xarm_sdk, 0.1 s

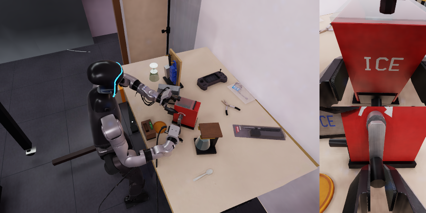R 339 -108 51, 67 72 -19, 73 -68 1, 17. L 378 -18 112, 72 -66 -21, -68 -74 0, 70. Camera 29 -636 965, 23 60 -77, 93 -36 0
right.set_servo_cartesian([338.6, -108.3, 50.8, 178.5, -78.8, 48.6])
right.set_gripper_position(176)
left.set_servo_cartesian([377.8, -17.9, 111.8, -179.0, -77.8, -43.5])
left.set_gripper_position(727)

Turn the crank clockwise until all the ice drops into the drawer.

right.set_servo_cartesian([341.3, -106.3, 50.7, 179.5, -78.5, 47.7])
right.set_gripper_position(0)
left.set_servo_cartesian([377.9, -17.8, 111.8, -179.5, -77.8, -43.1])
left.set_gripper_position(304)
